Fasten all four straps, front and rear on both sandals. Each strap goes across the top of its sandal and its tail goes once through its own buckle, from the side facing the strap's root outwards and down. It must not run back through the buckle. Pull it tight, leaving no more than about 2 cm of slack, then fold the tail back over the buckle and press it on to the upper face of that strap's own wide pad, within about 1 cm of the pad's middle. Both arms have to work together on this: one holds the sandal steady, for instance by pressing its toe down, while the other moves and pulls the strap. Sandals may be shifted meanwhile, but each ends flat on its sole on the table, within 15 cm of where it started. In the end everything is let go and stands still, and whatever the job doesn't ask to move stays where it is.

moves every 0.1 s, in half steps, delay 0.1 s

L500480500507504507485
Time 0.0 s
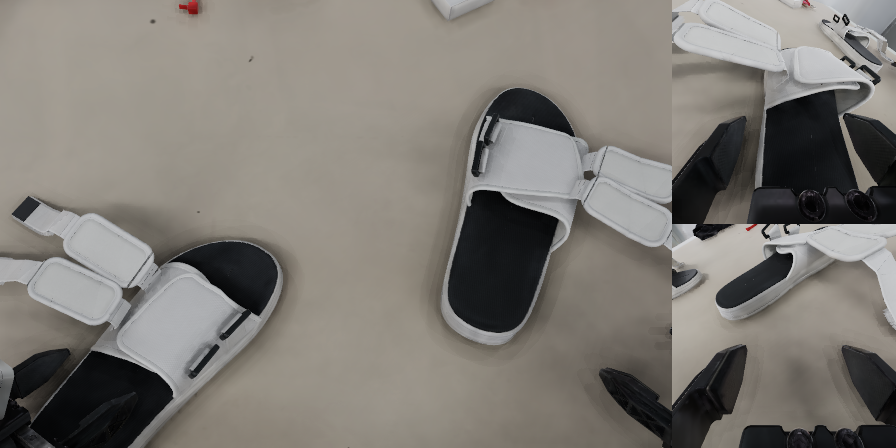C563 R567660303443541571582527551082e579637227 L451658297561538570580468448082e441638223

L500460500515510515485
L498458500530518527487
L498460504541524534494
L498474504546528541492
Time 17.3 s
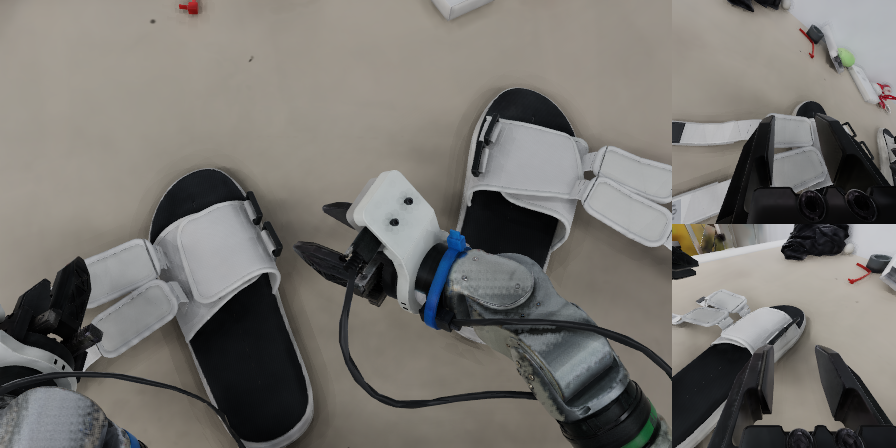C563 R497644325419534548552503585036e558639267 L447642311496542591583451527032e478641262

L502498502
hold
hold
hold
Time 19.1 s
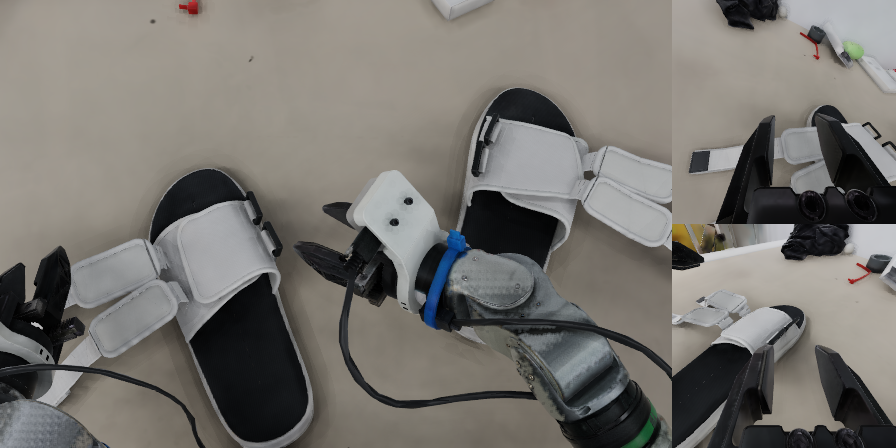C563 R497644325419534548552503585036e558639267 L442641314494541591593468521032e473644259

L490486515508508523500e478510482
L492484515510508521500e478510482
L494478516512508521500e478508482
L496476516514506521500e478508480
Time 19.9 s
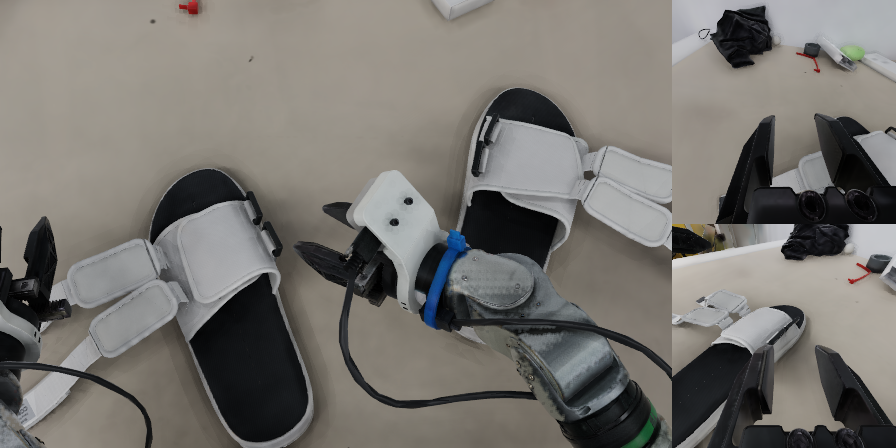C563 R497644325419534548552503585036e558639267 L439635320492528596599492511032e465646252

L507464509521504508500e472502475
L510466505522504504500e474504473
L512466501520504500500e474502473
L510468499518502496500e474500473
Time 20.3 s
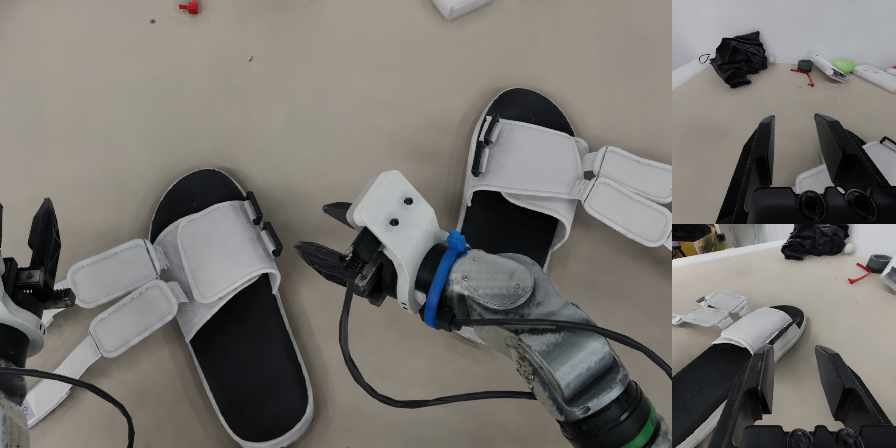C563 R497644325419534548552503585036e558639267 L441631322494518598600496507032e460647247

L510472497517500492500e474498473
L509474493517500488500e477498472
L507476491514498483500e477496472
L503480488512496479500e476496474
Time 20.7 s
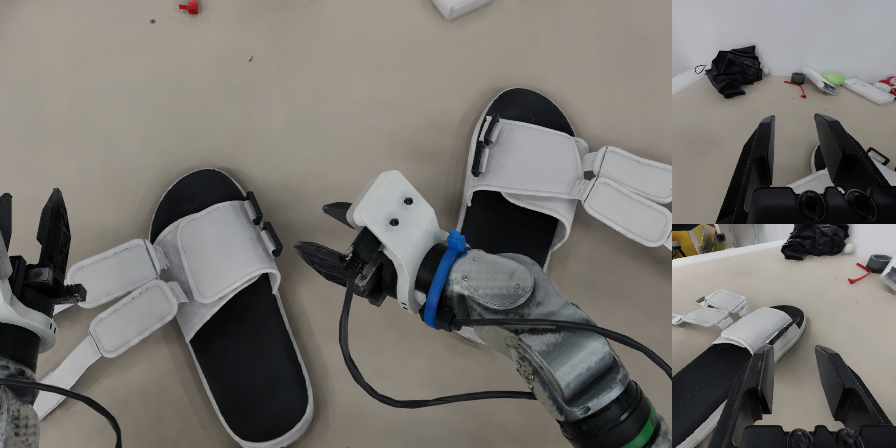C563 R497644325419534548552503585036e558639267 L444627321496510599599491505032e456647243

L503486486508496477500e476494474
L500490484504494474500e478494474
L496494483503494472500e478492474
L494500481499492472500e480492474
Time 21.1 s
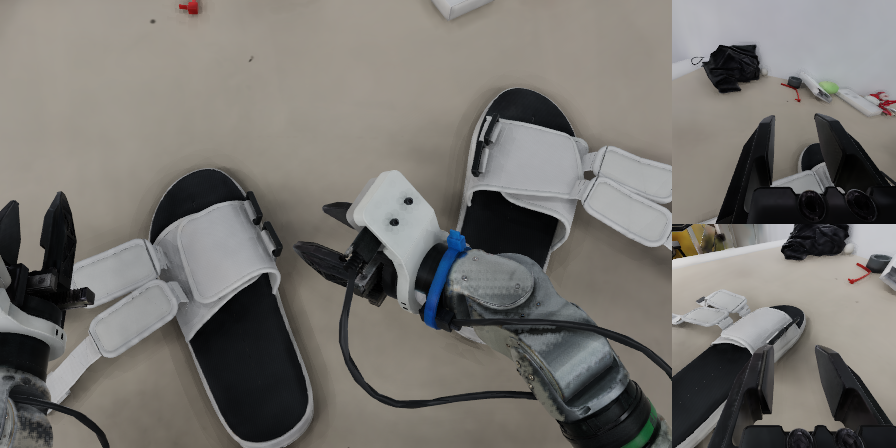C563 R497644325419534548552503585036e558639267 L445627320495509599598480507032e452646239

L492504481497490470500e480492474
L490508481493490469500e482490476
L488512481491490471500e482490478
L486516479489490471500e484490478
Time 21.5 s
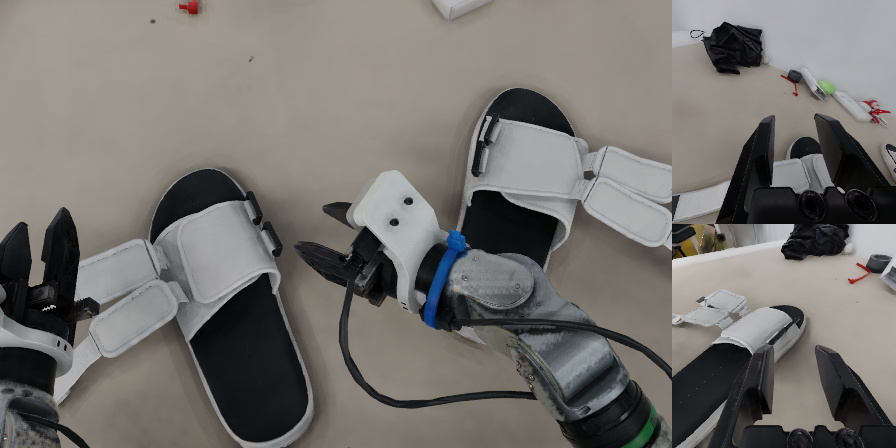C563 R497644325419534548552503585036e558639267 L446630317493514599593464512032e449644235

L486520479485488472500e486490479
L486522479485488472500e486490481
L486522479484488474500e486490481
L486524477484488476500e488490481
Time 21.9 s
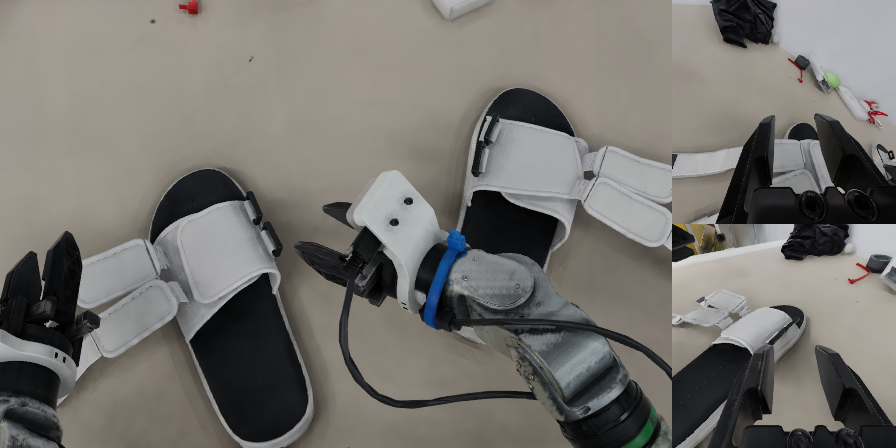C563 R497644325419534548552503585036e558639267 L446636314492527596584450521032e446642231

L486520479484488478500e489490485
L486518479484490482500e491492487
L486514481485490485500e491492489
L486514481489490487500e493492487
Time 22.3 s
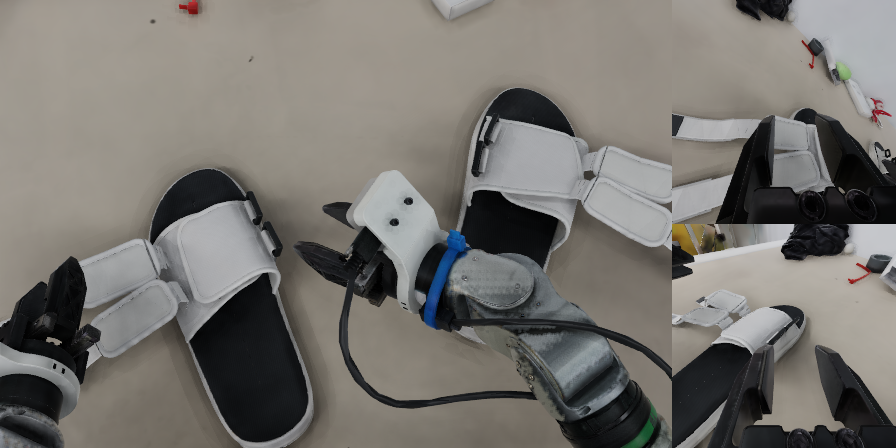C563 R497644325419534548552503585036e558639267 L446641311492538592577444530032e444641229

L485510485491490489500e493494489
L487504489495492493500e495496491
L487496493498494496500e496496496
L484492494e496498496
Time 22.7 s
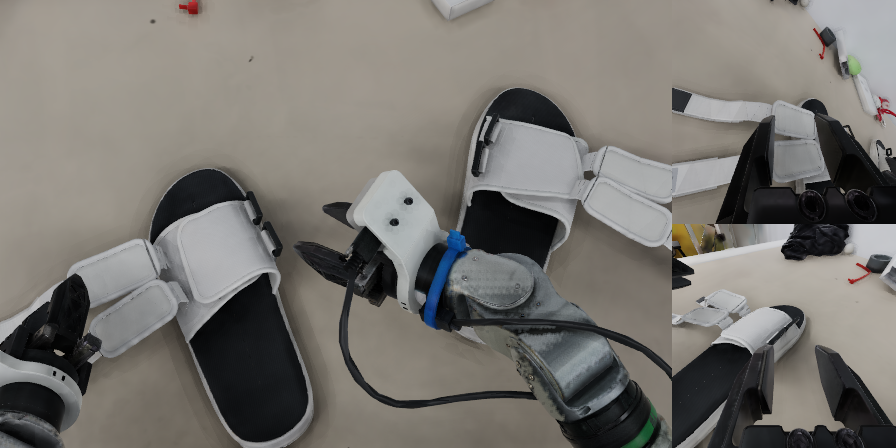C563 R497644325419534548552503585036e558639267 L446645308493546588572441537032e443640228

L484490494
L482488496502494502500
L482488496504494502500
L482488496504496502500
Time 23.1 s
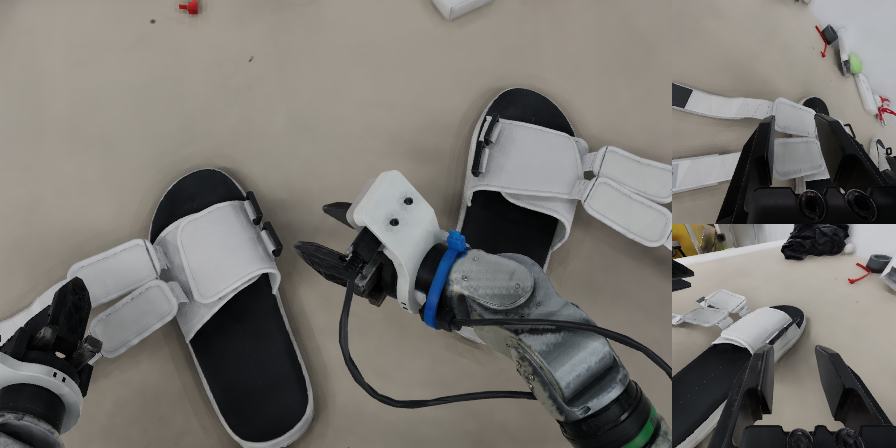C563 R497644325419534548552503585036e558639267 L446645308493547588571441538032e443640228

L486490499
L492494499
hold
hold
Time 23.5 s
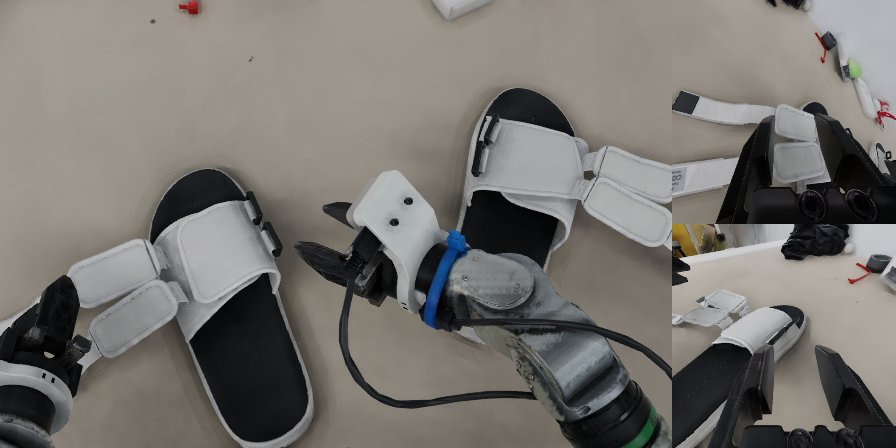C563 R497644325419534548552503585036e558639267 L445644307491546588571441538032e443640227

hold
hold
L498506496502482484500
L495514491503464468500
L493516489504452458500
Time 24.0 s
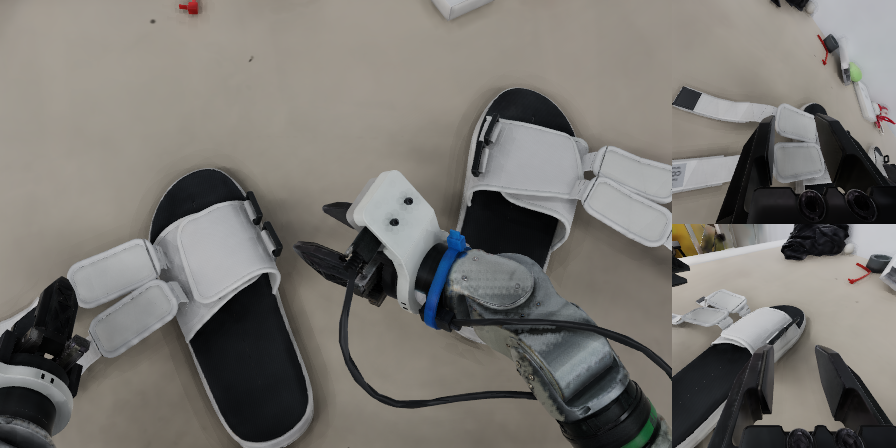C563 R497644325419534548552503585036e558639267 L445644307489546588565436542032e445642227

L489516489504450460500
L491516491504452460500
L493520491504454462500
L495528493503464470500
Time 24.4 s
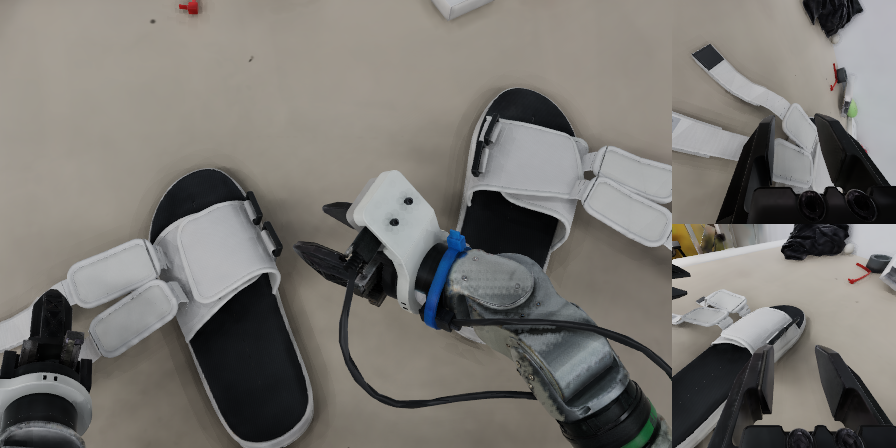C563 R497644325419534548552503585036e558639267 L444648305475550583530422555032e456649229

L496536498502472478500
L495542510501484488500
L496544520499492494500
L495534532
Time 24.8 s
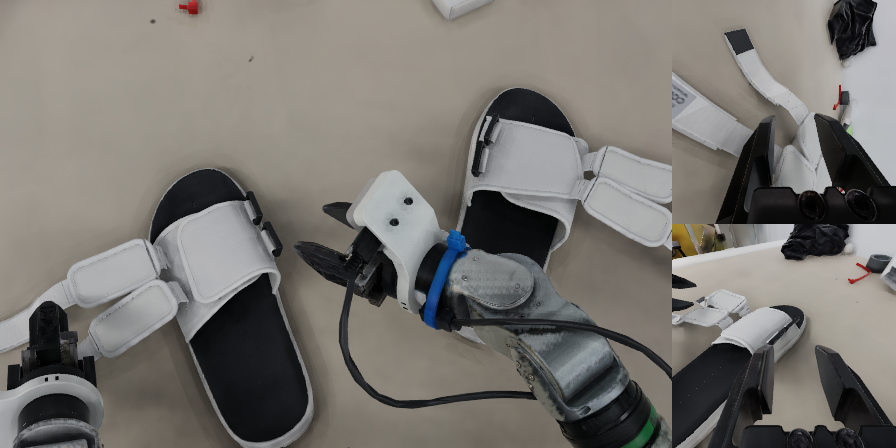C563 R497644325419534548552503585036e558639267 L442655305469552579510419558032e463651230

L496522538
L497512534500502500491
L495506528500502502491
L500502516500502502486
